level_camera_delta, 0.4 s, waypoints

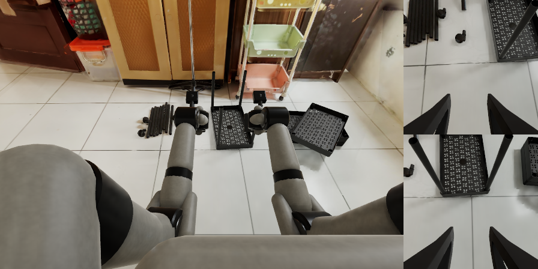R 199 526 570, 3 72 69, 100 -2 -2, 38. L -38 530 575, 0 72 69, 100 3 -3, 38. Base. Camera 885, 0 71 70, 100 0 0

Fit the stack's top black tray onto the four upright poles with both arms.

R485493504500500503498 L518490504500501496498
